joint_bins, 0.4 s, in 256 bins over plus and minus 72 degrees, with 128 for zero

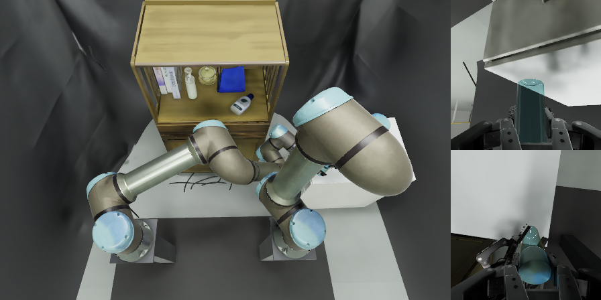R joints 32 -83 134 -133 -86 -153, 319 -519 149, -2 17 -99, -99 -11 0, 39. L joints 25 -10 56 -188 -139 32, 315 -525 61, -46 -78 -43, 86 -50 0, 38. Camera -138 -41 1168, 46 -1 -89, -2 -100 0

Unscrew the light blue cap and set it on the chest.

128 122 126 136 128 128 1 128 129 127 128 128 128 1
